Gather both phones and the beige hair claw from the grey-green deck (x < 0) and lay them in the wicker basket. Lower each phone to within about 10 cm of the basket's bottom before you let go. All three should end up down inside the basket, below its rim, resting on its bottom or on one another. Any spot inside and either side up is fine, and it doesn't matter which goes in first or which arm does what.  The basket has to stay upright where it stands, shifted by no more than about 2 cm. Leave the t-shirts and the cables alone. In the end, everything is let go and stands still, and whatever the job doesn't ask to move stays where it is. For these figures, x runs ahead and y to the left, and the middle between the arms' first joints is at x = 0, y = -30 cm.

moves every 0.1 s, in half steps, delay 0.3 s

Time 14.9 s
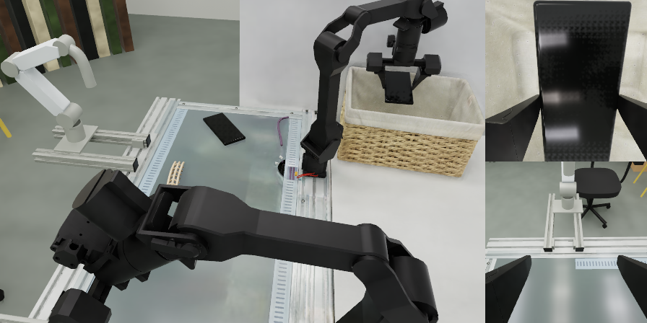C540 R437629332423563512516501599086 L606652506509599510597494478070

L503602501
L501586502
L500576500
L500560500
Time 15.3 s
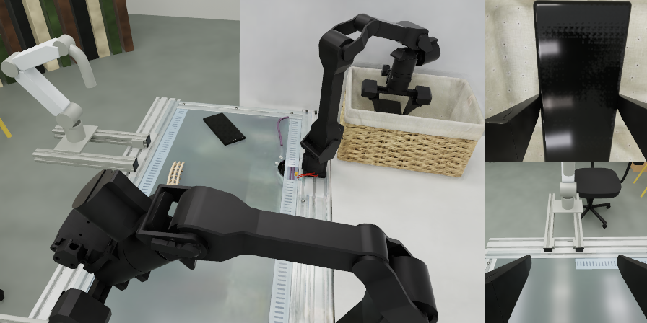C540 R437629332423563512516501599086 L606677505500600505598501478070

L503548501
L501530502
L500520500
L500508500
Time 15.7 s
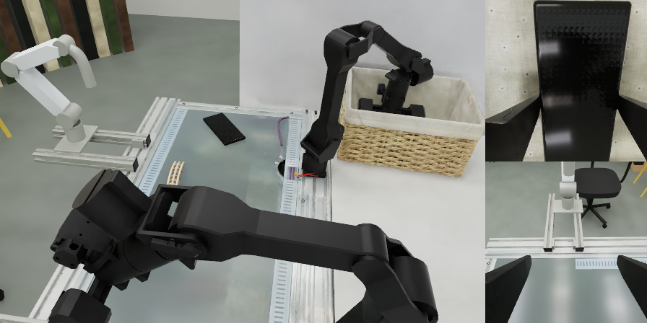C540 R437629332423563512516501599086 L606690505500600505598501478070

hold
hold
hold
hold
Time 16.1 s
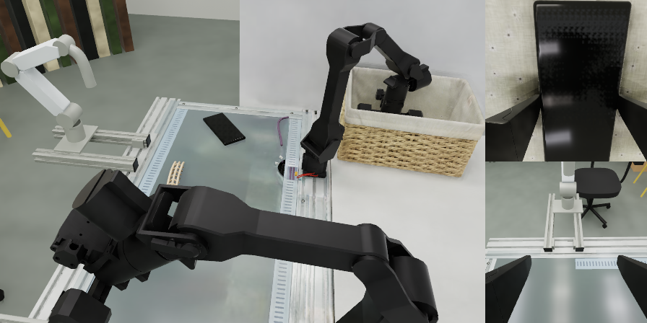C540 R437629332423563512516501599086 L606692505500600505598501478070

L500498500500502500517
L500498500500500500517
L501498502500500500517
hold
hold
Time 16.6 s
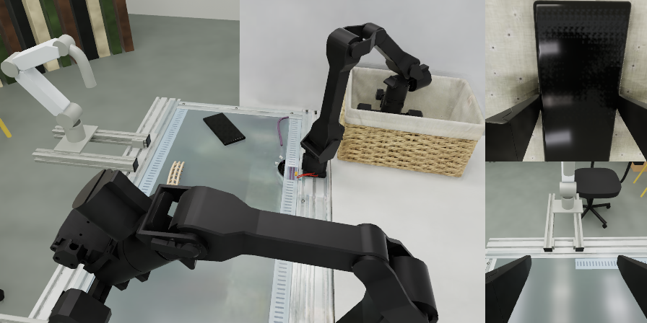C540 R437629332423563512516501599086 L606692505501600505598501478086

hold
hold
L500488500
L500476500
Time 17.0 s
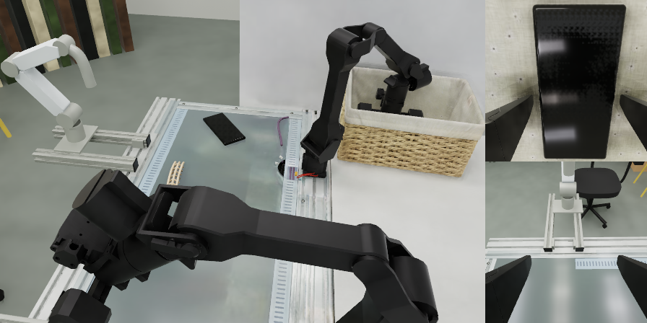C540 R437629332423563512516501599086 L606692505501600505598501478086

L500450500
L499430498
L499398498
L496380497501500497500
L497368499505500491500
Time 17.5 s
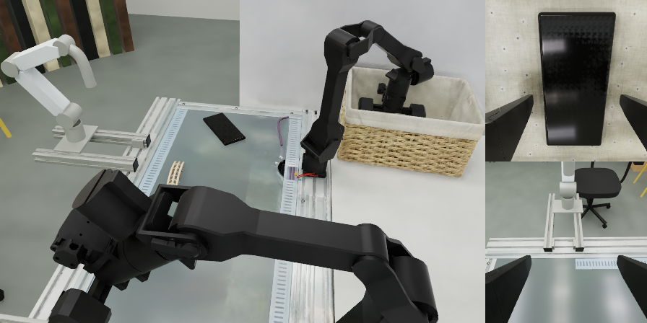C540 R437629332423563512516501599086 L606683505501600505598500478086

L496368500507500488500
L489386501508500485500
L481402502509500487500
L454436511511498490500
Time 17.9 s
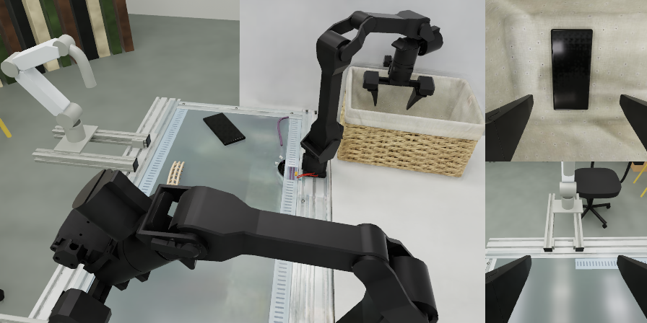C540 R437629332423563512516501599086 L606658505505600508598497478086

L430458516510494493500
L396484524509486496500
L378494528510482497500
L367500529511478499500
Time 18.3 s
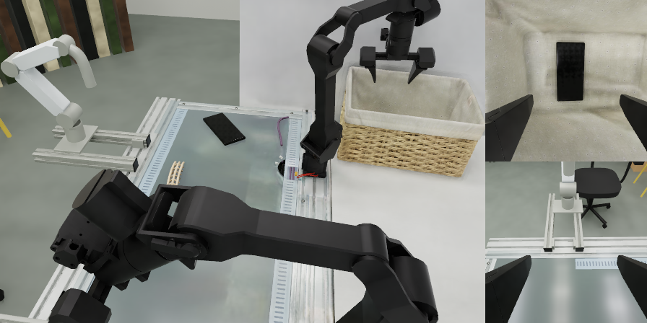C540 R437629332423563512516501599086 L597643507513598515597491480086

L367500529512476503500
L372502524510474506500
L377502522507474510500
L380504518500476513500
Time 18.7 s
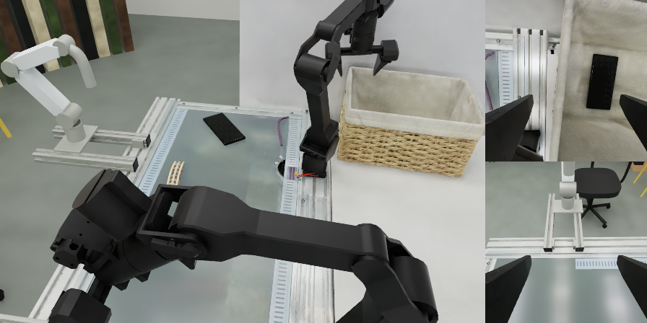C540 R437629332423563512516501599086 L572642513510597524599491494086

L378510515494478514500
L376526509482478509500
L372538506473476504500
L374550506470478497500
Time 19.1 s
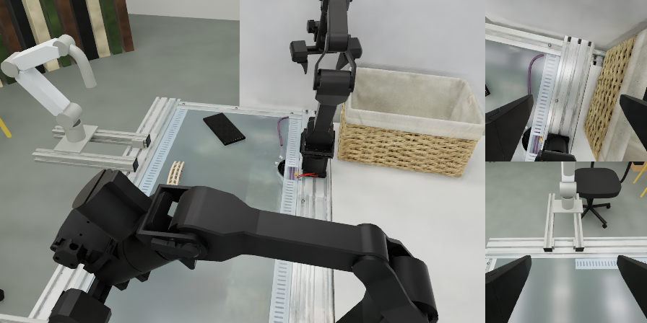C540 R437629332423563512516501599086 L547643517498597526599499511086

L376558506471478492500
L379566507480478492500
L383570506488478494500
L385576507494480496500
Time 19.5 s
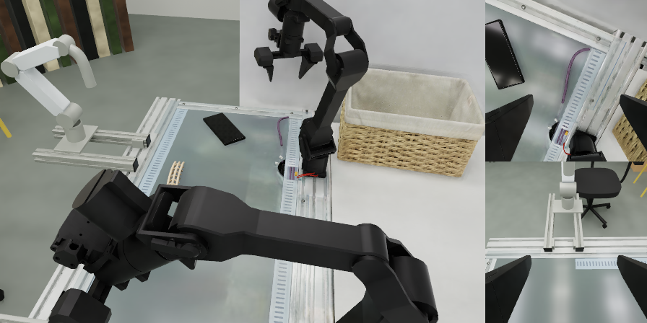C540 R437629332423563512516501599086 L522652518497600506596501526086

L388580508496480495500
L401576506498482496500
L410572506499484498500
L434562505499488498500
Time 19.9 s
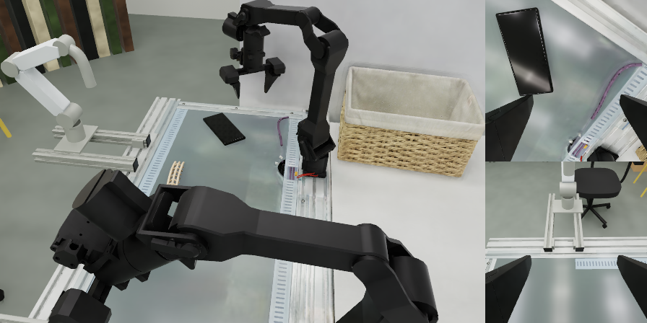C540 R437629332423563512516501599086 L499668520500600500591500540086

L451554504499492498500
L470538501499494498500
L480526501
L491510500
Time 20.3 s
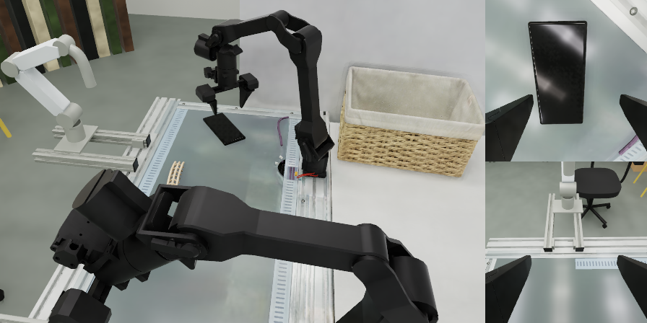C540 R437629332423563512516501599086 L485681521502600499587499549086

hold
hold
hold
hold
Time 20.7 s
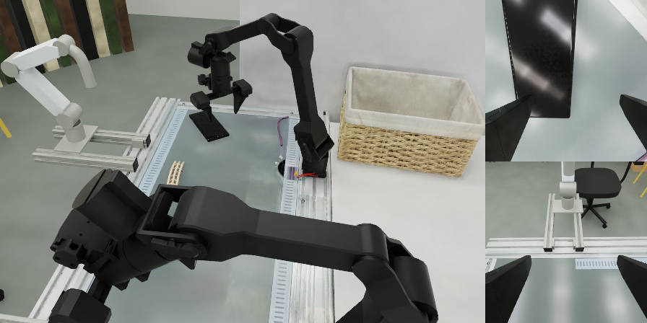C540 R437629332423563512516501599086 L482684521502600499587499550086

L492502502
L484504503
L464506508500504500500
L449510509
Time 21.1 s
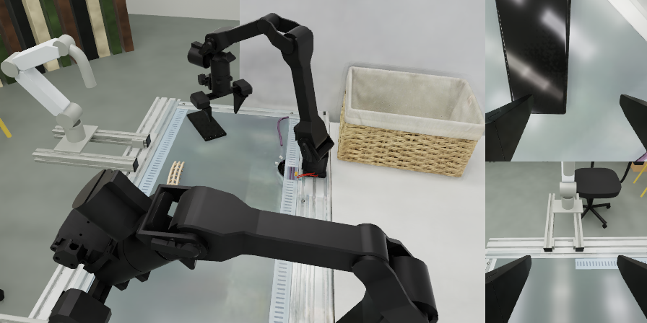C540 R437629332423563512516501599086 L482684521503600499587498550086

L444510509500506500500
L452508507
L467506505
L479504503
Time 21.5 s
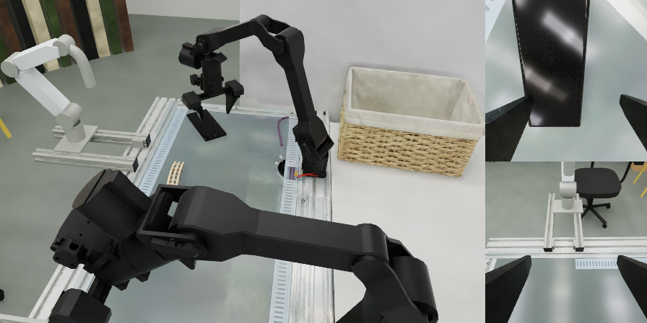C540 R437629332423563512516501599086 L473686523503600499588498548086

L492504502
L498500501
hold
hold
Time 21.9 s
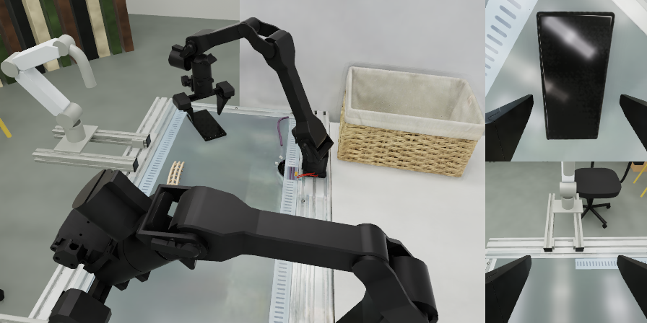C540 R437629332423563512516501599086 L468687523503600499588498547086

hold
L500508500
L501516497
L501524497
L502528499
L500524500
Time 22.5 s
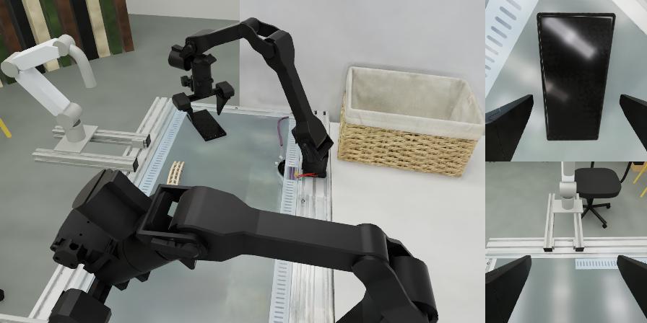C540 R437629332423563512516501599086 L468687523503600499588498547086

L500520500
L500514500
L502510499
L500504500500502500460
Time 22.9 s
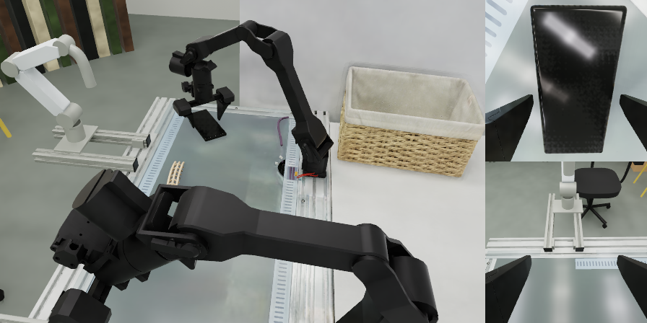C540 R437629332423563512516501599086 L468692523503600499588498547086

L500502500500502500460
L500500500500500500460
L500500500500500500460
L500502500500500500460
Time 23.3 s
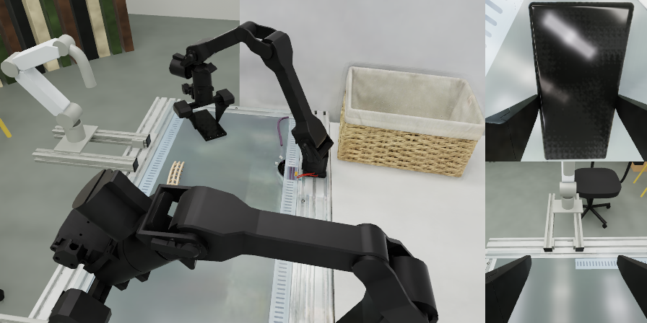C540 R437629332423563512516501599086 L468694523503600499589498546070

L502502499500500500460
hold
hold
hold
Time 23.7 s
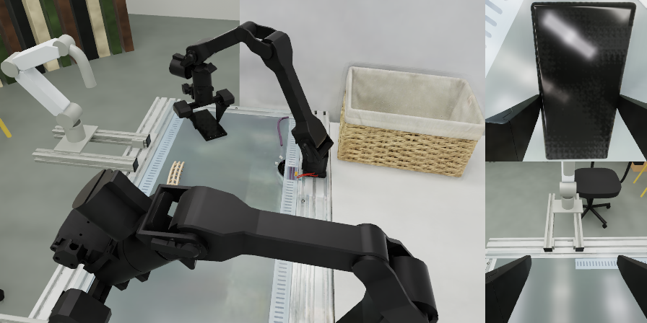C540 R437629332423563512516501599086 L468694523503600499589498546070

hold
L500492500
L502484499
L504460500
L507440501
L529420499502506504490
L550412498503508505490
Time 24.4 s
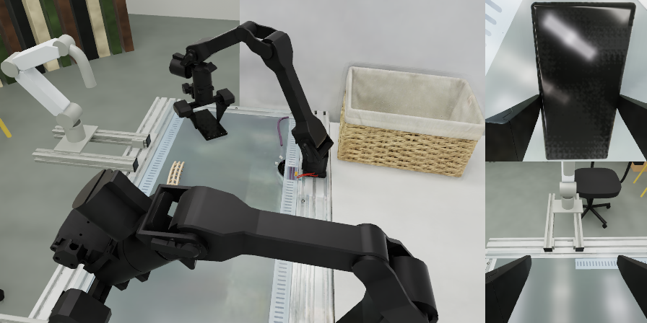C540 R437629332423563512516501599086 L469691523504600498589498546070

L578410496504512505490
L597410493505516506490
L607414491505518506490
L607416492505516506490
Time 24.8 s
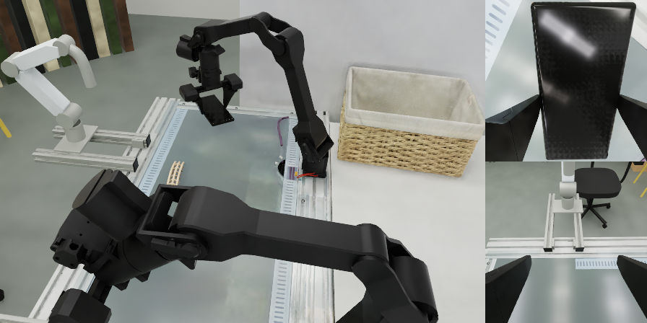C540 R437629332423563512516501599086 L478675522501600500591499542070

L610420493507516505490
L614424492507518505490
L618428492515518508490
L617430490521518512490
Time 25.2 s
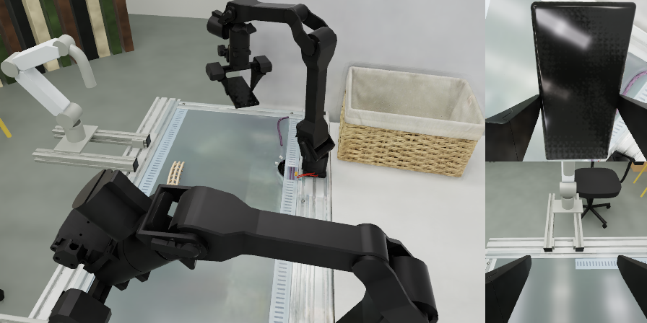C540 R437629332423563512516501599086 L500658521498600503595501530070

L620434491531518509490
L623440492537520507490
L625450493535520499490
L629458491531522490490
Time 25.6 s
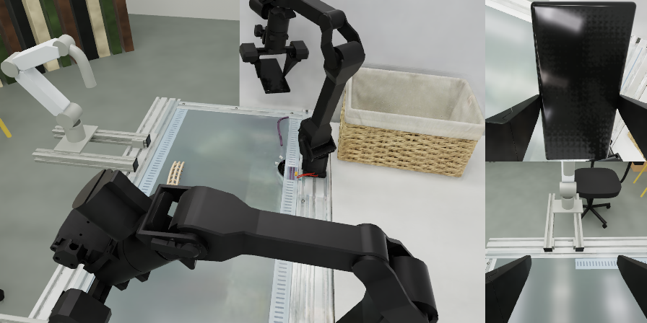C540 R437629332423563512516501599086 L521646519493599514598504520070

L624472489520522481490
L622484485510522480490
L620492482499522480490
L622494477493522481490
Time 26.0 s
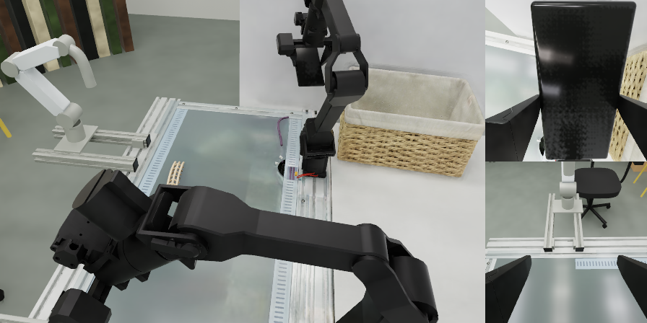C540 R437629332423563512516501599086 L549636517502593536600497504070

L625496473488522484490
L630496470484524485490
L628496471483522493490
L624496471484520499490
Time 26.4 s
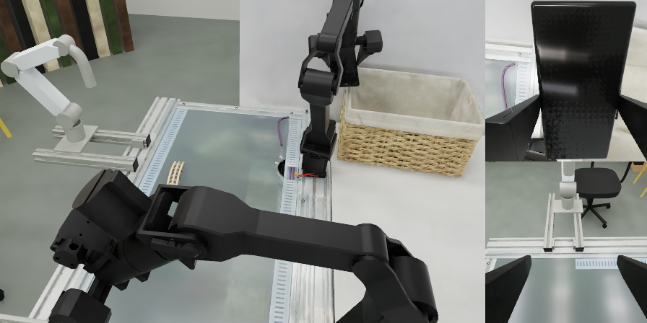C540 R437629332423563512516501599086 L573636512518594530598484489070

L611500473487516500490
L598504477489510501490
L574524482487504506490
L555544485488502512490
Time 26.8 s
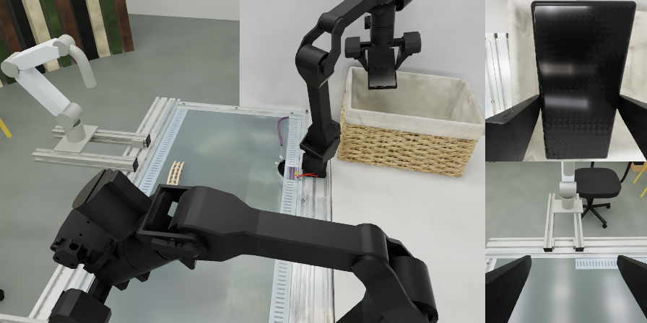C540 R437629332423563512516501599086 L598636507523596516596481478070

L528574493487500520490
L513598494485500525490
L502618499485500525490
L500622500486500522490
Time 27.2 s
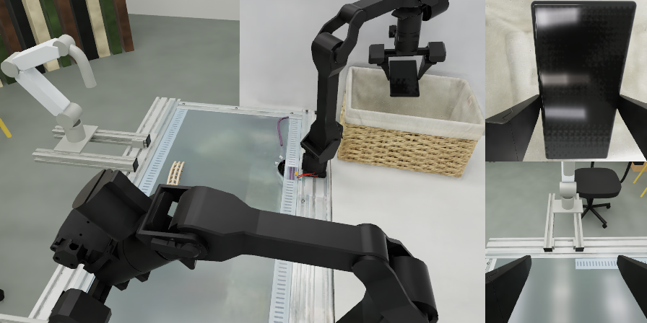C540 R437629332423563512516501599086 L609645504515599507596487476070

L499614498493500512490
L498602501496500506490
L501584502
L501574502
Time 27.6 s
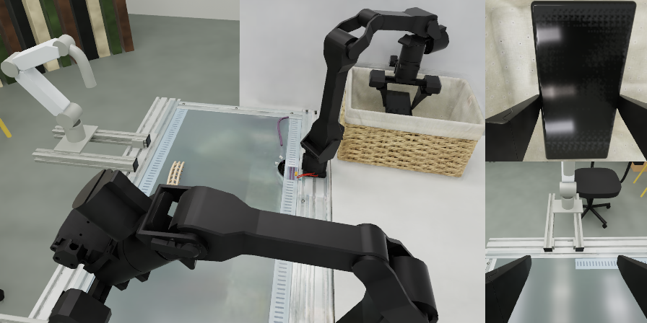C540 R437629332423563512516501599086 L609669503499600498597501477070

L502556499
L502546499
L503528501
L501518502
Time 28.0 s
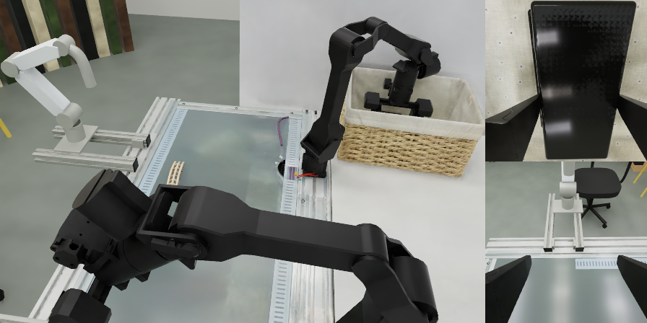C540 R437629332423563512516501599086 L609685504498600497597501477070

L504506503
hold
L501496502
L503496501
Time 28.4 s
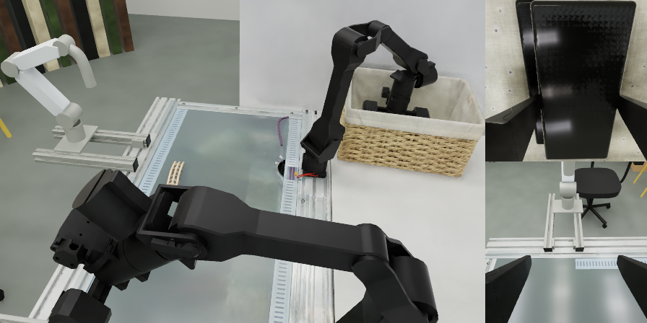C540 R437629332423563512516501599086 L609690503498600497597501477070

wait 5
L500498500502500499517
L500496500500500500517
L500498500500500500517
hold
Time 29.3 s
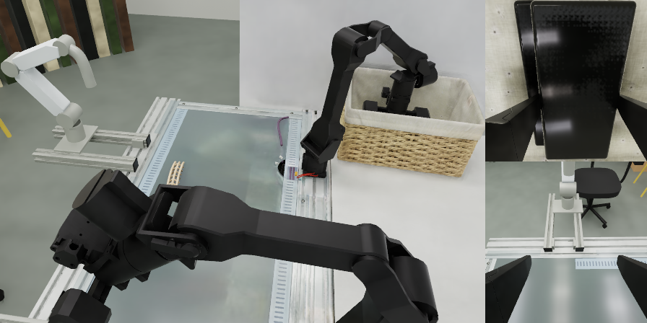C540 R437629332423563512516501599086 L609689504499600498597501477070

hold
hold
hold
L500490500
